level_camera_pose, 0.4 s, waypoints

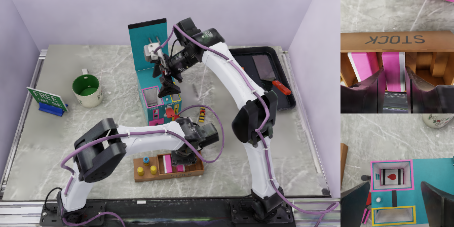R -22 749 544, -79 59 -18, -26 -5 97, 78. L 60 924 340, -4 97 26, 99 0 12, 25. Camera 975, 2 87 50, 100 -3 0
R495687386421559482474495597078 L515731335496597526599500512025

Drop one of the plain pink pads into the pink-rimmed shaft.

R495689386422558478473500596079 L515712332513597519597483518000
